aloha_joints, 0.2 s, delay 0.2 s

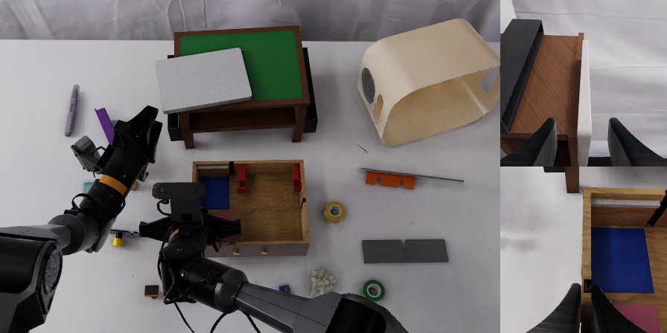R joints 56 132 -99 -50 50 91, 353 113 75, 70 3 -72, 4 -100 -1, 6. L joints -8 116 -46 18 -66 -101, 488 188 155, 93 -37 -3, 4 2 100, 37. Camera -9 8 972, 45 1 -89, 2 -100 0
[-0.138, 2.030, -0.799, 0.317, -1.150, -1.768, 0.37, 0.976, 2.296, -1.724, -0.881, 0.875, 1.588, 0.06]

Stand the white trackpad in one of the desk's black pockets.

[-0.142, 2.043, -0.806, 0.328, -1.171, -1.757, 0.38, 0.976, 2.296, -1.724, -0.881, 0.875, 1.588, 0.00]
